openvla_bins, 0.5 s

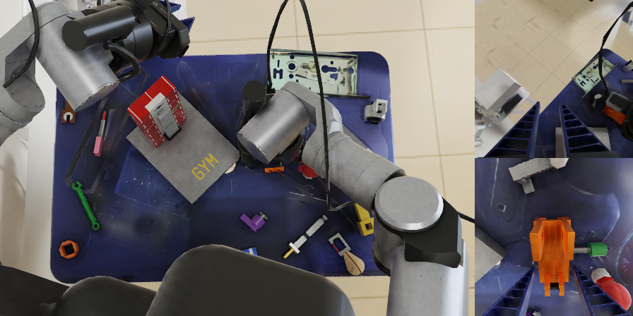R 72 13 1167, 1 18 98, 100 -10 1, 56. L -85 -230 935, 45 -41 79, 73 68 -7, 29. Camera 1166, 0 -18 -98

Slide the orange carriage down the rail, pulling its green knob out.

128 128 128 128 127 128 33 128 128 128 128 128 128 74
